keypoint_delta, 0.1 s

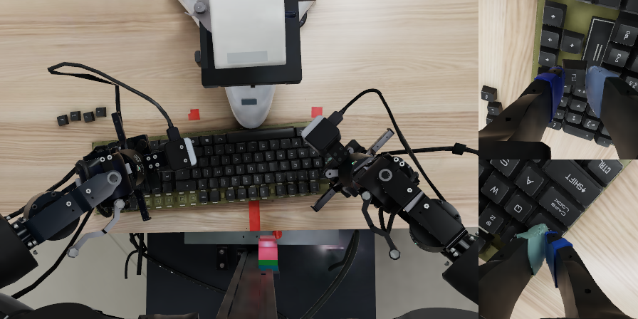R 127 814 52, -18 96 20, 70 -2 71, 0. L -186 793 56, 4 98 18, 25 17 -95, 16. Camera 853, -4 100 7, 100 4 0

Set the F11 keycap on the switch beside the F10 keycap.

L525499473502499507504501498
